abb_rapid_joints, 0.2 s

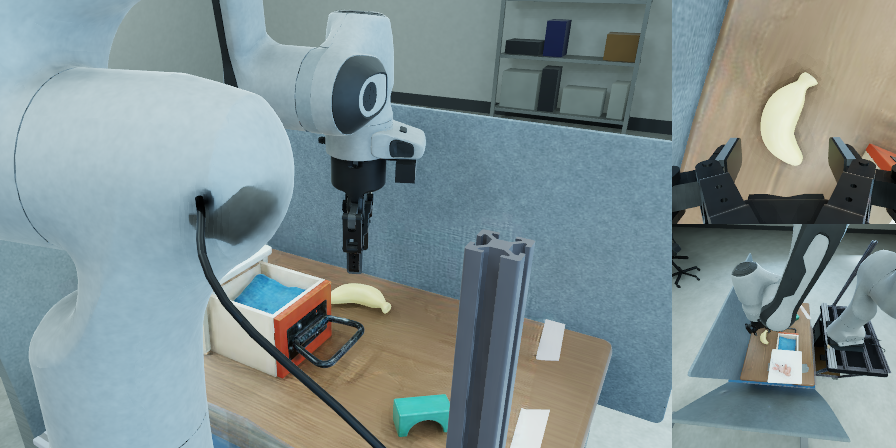R joints 14 10 -5 -147 4 160 28, 462 68 88, 5 2 -100, -92 -38 -6, 62. Camera -216 -307 463, 79 48 -39, 52 -85 0
MoveAbsJ [13.5,9.7,-4.9,-146.6,3.9,159.5,28.0], vmax, fine, tool0;
g_MoveTo 61.9;

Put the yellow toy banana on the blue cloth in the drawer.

MoveAbsJ [12.8,10.4,-4.7,-146.6,5.8,160.9,26.8], vmax, fine, tool0;
